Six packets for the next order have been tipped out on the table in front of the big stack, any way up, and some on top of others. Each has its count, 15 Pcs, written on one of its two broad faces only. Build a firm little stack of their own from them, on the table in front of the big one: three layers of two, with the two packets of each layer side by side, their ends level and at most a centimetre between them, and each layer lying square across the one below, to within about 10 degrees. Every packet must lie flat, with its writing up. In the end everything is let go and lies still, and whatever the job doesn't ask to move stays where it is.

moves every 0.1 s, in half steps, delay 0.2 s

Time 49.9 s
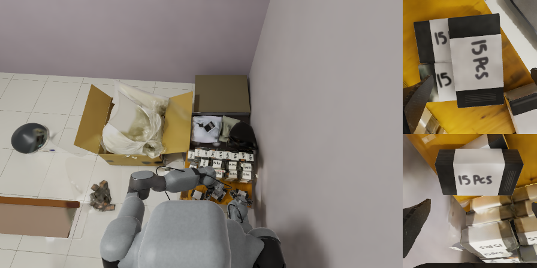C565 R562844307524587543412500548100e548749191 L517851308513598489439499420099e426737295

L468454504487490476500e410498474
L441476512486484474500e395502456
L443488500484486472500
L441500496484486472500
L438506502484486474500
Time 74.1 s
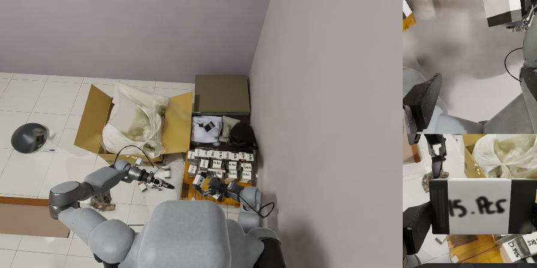C565 R494778313423551538544498590088e543752196 L463786302592517465509403477078e368706274

hold
R502512502498502498490e498500500
R510542503491504491490e499504506
R523584503483506482490e498508514
R535616505476506473490e499512524
R546638500471508466490e500514532
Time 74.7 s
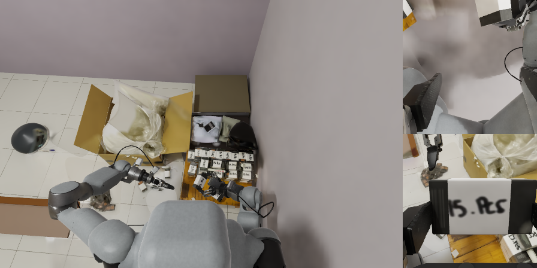C565 R496787313428559537546500589088e543753198 L463786302592517465509403477078e368706274

R558646494469508462490e501514534
R569648489468510458490e501514536
R577640486470510456490e501514538
R578622483474508457490e501512536
R579602485479506461490e501512534
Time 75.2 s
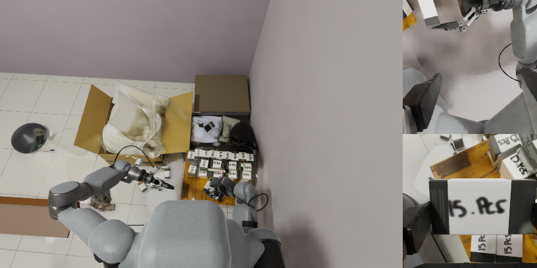C565 R513823312459588522555505583088e543756206 L463786302592517465509403477078e368706274

R571578488481504464490e500510530
R555556491486504474490e499508524
R531530494492502485490e500504512
R513514494497502492490e501500504
hold
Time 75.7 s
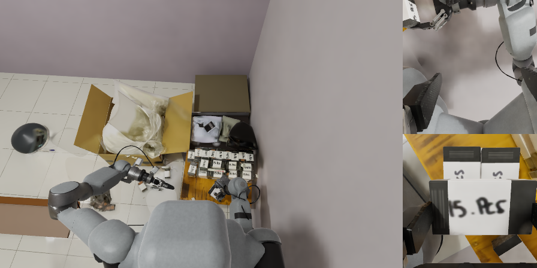C565 R530841309485598510559500581088e543758212 L463786302592517465509403477078e368706274

hold
hold
hold
R502516500e502500502
R502542500e501502506
R500552498e499502508
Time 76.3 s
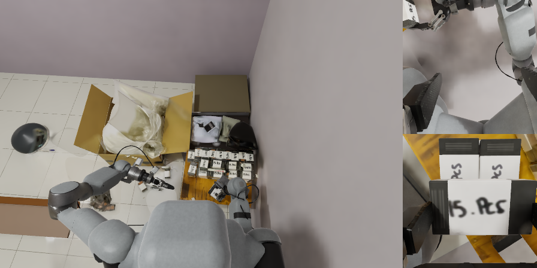C565 R530842309486598511560500580088e543758212 L463786302592517465509403477078e368706274

R499530496e499502506
R500508500
hold
hold
hold
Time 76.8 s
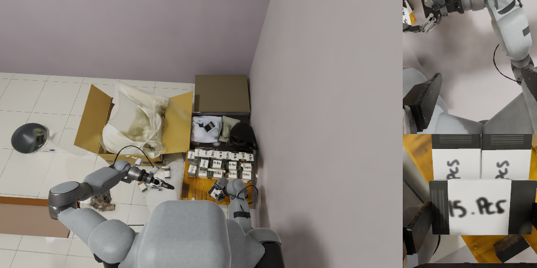C565 R530849309487599510559500580088e543758213 L463786302592517465509403477078e368706274

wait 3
R498500500500500500514
R498500500500500500513
R500500500500500500511
hold
hold
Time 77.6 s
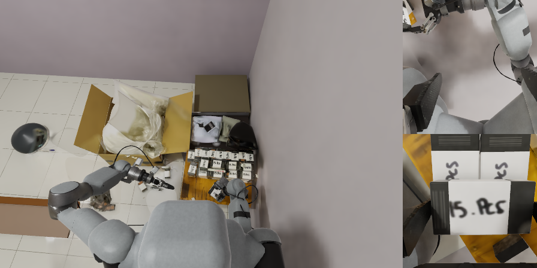C565 R530849309486599510559500580097e543758213 L463786302592517465509403477078e368706274

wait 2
R502484498
R502468498
R504444499e548498494
R502430500e558496494
R502454502
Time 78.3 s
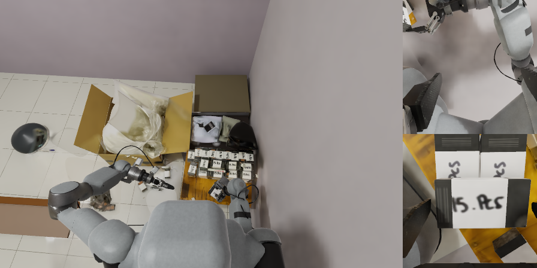C565 R530843308486599510560501580099e545758213 L463786302592517465509403477078e368706274

R496482503
hold
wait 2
R506504499500496498500e500500500
R521510503501490494500e497502504
R540520509502480488500e493502509
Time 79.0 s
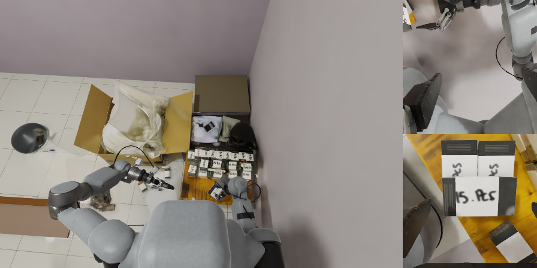C565 R531837309487599510559499581099e550758212 L463786302592517465509403477078e368706274

R556528511502472482500e488504514
R568534507499466478500e484506518
R573536502497460476500e482506519
R574536496493458477500e483506521
R569534489489460479500e481506521
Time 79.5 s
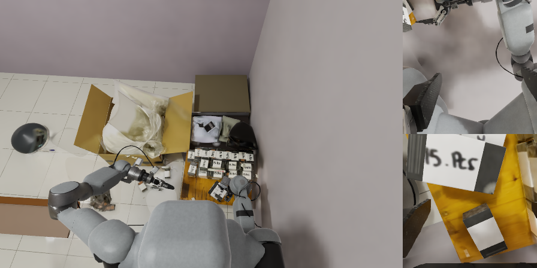C565 R546844311502600510532490594099e548758215 L463786302592517465509403477078e368706274

R564528483485462482500e483504521
R554524483486468484500e484504518
R541518486488476487500e488502514
R521512491493484493500e493502509
R508504497496494499500e497500504
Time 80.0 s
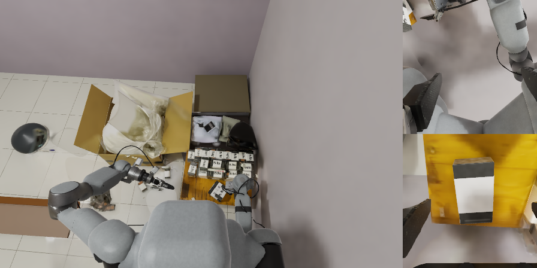C565 R561850307516599502499498600099e545759219 L463786302592517465509403477078e368706274

hold
hold
hold
hold
hold
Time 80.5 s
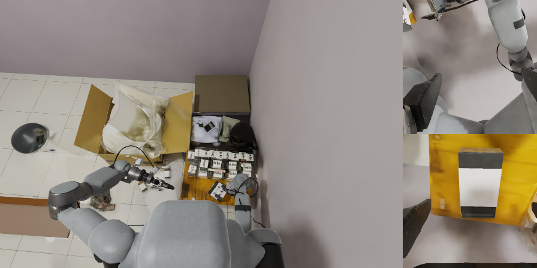C565 R562851307517599500497500600099e544760220 L463786302592517465509403477078e368706274

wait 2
R504524497e498500500
R511568490500502500500e495502507
R512580484e493502507
R508546483e497500504
R503512496
R503500504
hold
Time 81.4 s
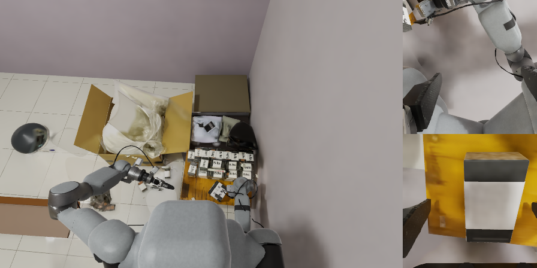C565 R564862305517599500498501600099e543760222 L463786302592517465509403477078e368706274

hold
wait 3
R500500500500502500460
R500500500500502500460
R500500500500500500460
R500500502500500500460
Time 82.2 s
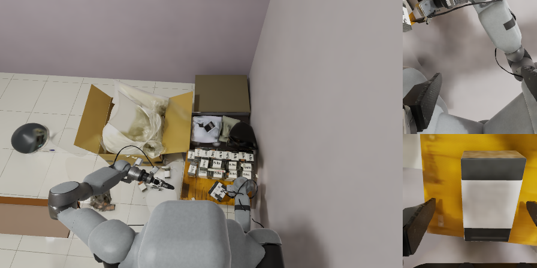C565 R564862305517599500498500600072e543760222 L463786302592517465509403477078e368706274

R500500500500500500470
R500500500500500500481
R500500500500500500485
R500500500500500500485
R500500500500500500485
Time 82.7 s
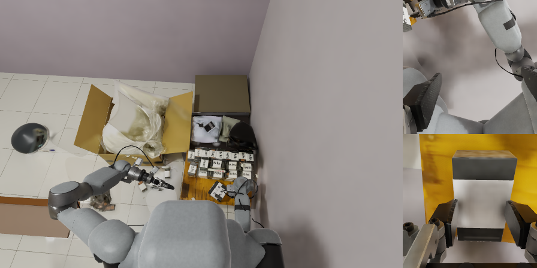C565 R564862305517599500498500600046e544759220 L463786302592517465509403477078e368706274

R500460500504500499490
R500420500506498499490
R499388506514498500490e539488442
R497378510520498501490e557482432
R504422503514496498490
R496470503506498499490
R496496499
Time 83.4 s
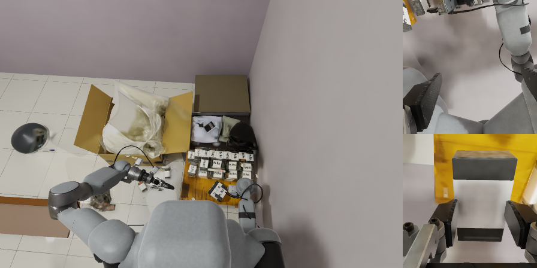C565 R565840306517598510497490599046e549758212 L463786302592517465509403477078e368706274

hold
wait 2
R494500499501500504490e502500498
R479502495499500510490e501498496
R460500491500500518490e501498494
R444494489500500528490e501496490
